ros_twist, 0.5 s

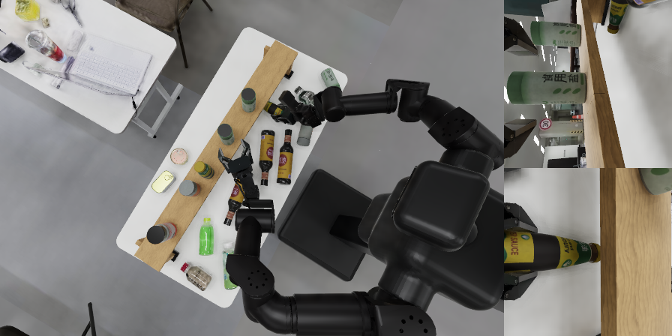R 509 -247 23, 68 -3 -74, -3 -100 1, 50. L 573 26 211, 78 -57 -26, 59 80 0, 80. Camera 397 176 1124, 7 -12 -99, -86 -51 0

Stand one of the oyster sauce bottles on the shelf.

right_twist: {linear: {x: -0.001, y: 0.001, z: 0.036}, angular: {x: 0.00, y: 0.00, z: 0.00}}
right_gripper: {position: 0.026}
left_twist: {linear: {x: 0.001, y: 0.000, z: 0.001}, angular: {x: 0.00, y: 0.00, z: 0.00}}
left_gripper: {position: 0.080}
